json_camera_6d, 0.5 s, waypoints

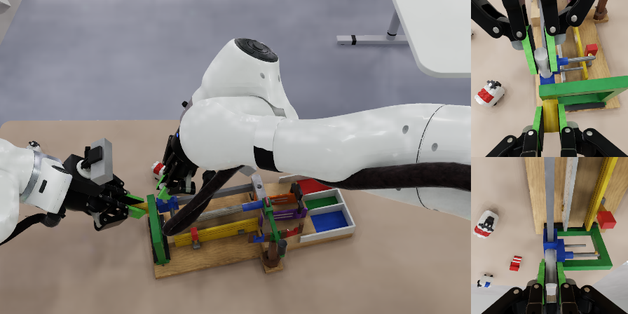R -133 61 860, -48 63 61, 23 76 -60, 17. L -193 98 884, 69 32 65, 22 76 -61, 22. Camera 836, 0 -62 -79
{"right": {"position": [-0.133, 0.061, 0.860], "rotation": [0.848, 0.147, 0.509, 0.230, 0.763, -0.604], "gripper": 0.017}, "left": {"position": [-0.193, 0.098, 0.884], "rotation": [0.689, -0.563, -0.456, 0.220, 0.763, -0.608], "gripper": 0.022}}

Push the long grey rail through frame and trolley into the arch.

{"right": {"position": [-0.133, 0.060, 0.860], "rotation": [0.849, 0.146, 0.508, 0.230, 0.763, -0.604], "gripper": 0.030}, "left": {"position": [-0.192, 0.097, 0.884], "rotation": [0.689, -0.564, -0.456, 0.221, 0.762, -0.609], "gripper": 0.036}}
